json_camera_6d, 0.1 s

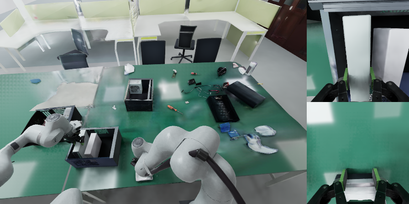R -79 477 1035, 4 70 72, 100 -6 1, 60. L -552 310 1004, 1 65 76, 100 -4 3, 45. Camera 1095, -2 -69 -73
{"right": {"position": [-0.079, 0.477, 1.035], "rotation": [-0.051, -0.715, 0.697, 0.998, -0.062, 0.010], "gripper": 0.060}, "left": {"position": [-0.552, 0.310, 1.004], "rotation": [-0.049, -0.758, 0.650, 0.999, -0.041, 0.027], "gripper": 0.045}}

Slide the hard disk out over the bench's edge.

{"right": {"position": [-0.084, 0.479, 1.022], "rotation": [-0.066, -0.720, 0.691, 0.998, -0.061, 0.032], "gripper": 0.060}, "left": {"position": [-0.547, 0.313, 1.005], "rotation": [-0.041, -0.769, 0.638, 0.999, -0.046, 0.008], "gripper": 0.004}}
